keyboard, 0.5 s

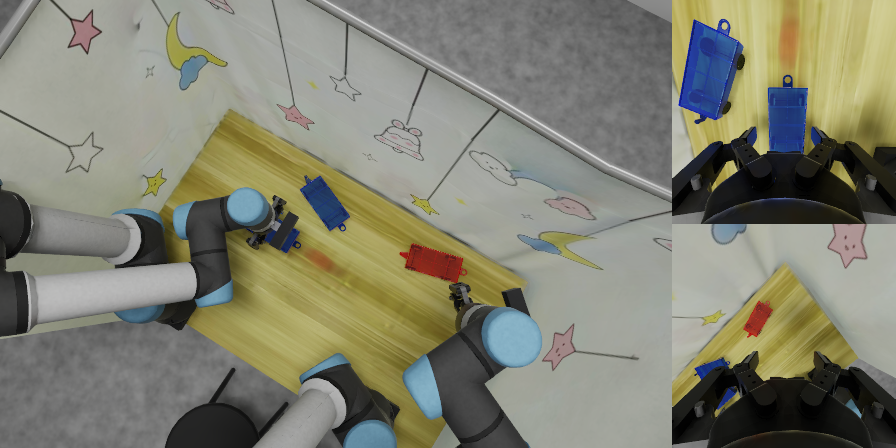R 243 865 -64, 5 100 1, 27 0 -96, 85. L -188 1114 162, 0 100 0, -50 0 -86, 85. Camera 1202, -1 99 15, 100 1 0

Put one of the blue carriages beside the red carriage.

L> r1
